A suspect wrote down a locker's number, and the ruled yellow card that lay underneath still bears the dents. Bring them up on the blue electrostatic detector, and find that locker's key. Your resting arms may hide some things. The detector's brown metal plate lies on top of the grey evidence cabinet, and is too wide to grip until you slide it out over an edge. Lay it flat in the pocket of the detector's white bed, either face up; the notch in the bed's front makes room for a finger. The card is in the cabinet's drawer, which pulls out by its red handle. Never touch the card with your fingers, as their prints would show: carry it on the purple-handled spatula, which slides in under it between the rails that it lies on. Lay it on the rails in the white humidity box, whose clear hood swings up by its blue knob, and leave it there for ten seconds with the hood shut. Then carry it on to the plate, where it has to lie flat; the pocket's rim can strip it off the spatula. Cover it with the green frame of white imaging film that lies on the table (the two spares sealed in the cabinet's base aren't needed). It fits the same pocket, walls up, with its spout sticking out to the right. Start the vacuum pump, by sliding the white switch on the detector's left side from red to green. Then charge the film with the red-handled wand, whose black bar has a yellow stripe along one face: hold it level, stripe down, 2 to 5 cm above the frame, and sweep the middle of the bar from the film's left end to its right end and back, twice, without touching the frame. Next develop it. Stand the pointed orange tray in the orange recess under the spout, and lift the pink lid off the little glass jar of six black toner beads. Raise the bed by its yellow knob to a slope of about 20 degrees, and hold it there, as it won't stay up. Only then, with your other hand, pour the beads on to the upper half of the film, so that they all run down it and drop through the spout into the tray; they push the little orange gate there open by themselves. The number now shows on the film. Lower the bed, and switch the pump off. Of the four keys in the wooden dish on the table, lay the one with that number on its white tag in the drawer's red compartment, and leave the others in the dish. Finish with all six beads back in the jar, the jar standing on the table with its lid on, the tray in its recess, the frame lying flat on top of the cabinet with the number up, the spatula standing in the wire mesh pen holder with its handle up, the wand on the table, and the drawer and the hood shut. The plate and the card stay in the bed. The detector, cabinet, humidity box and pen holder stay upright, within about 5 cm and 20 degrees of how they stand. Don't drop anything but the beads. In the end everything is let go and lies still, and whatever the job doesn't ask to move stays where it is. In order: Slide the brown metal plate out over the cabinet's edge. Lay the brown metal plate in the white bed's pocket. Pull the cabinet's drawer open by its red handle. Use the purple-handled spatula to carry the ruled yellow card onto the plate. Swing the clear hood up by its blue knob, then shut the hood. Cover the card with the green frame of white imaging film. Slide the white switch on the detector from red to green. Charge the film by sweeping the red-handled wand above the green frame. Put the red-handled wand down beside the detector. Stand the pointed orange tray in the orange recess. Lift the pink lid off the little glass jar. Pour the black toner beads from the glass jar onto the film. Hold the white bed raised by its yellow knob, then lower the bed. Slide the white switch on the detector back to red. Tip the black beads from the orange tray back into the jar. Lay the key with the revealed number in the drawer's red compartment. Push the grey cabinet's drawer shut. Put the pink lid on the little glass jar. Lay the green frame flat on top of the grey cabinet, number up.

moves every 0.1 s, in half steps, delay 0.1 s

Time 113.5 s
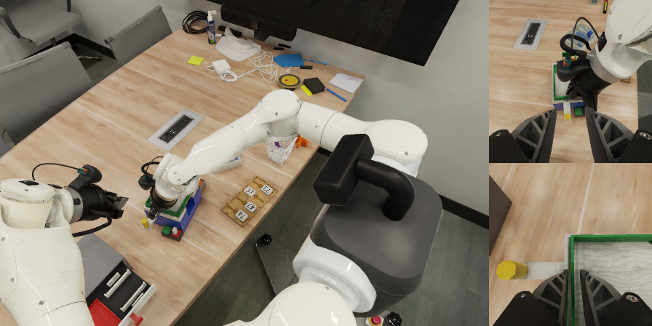C551 R431715371458589515533500595016e525638398 L422664349526576559591500459030e454623249

hold
hold
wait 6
R511478496 L513526500503496500493
R523454493 L524554499506492499493
R522436492 L533572494505492497500
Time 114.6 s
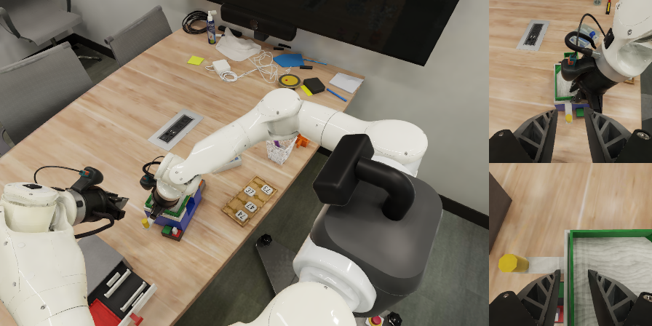C551 R434712371458590515533500594025e526637399 L423667349524575561592501462025e455625247

R522442505505492507500 L535570495508494496492
R523448519507484511500 L535568495508494496492
R527452527508482512500 L535568495508494496500
R529452528508482512500 L534568496508494496493
R529454528508480512500 L534568496505492497494
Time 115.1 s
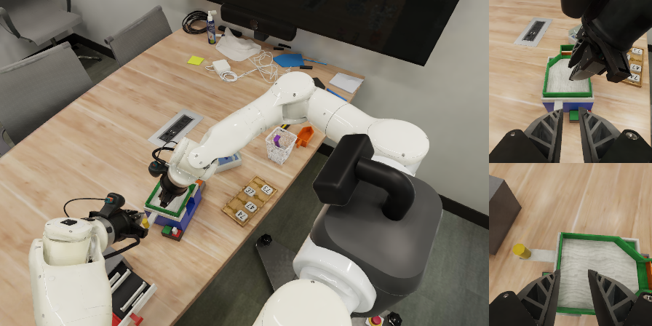C551 R440699374451586515524497597025e535631408 L430684348521570568595502469014e459632238

R528456533510480513500 L535570495505492497500
R531460535511482512500 L538572495507494495500e518532478
R535466536511482509500 L536574493507494495500e517534483
R537466537511484509500 L532568495508494496500
R539472541512486507500 L532568495508494496491
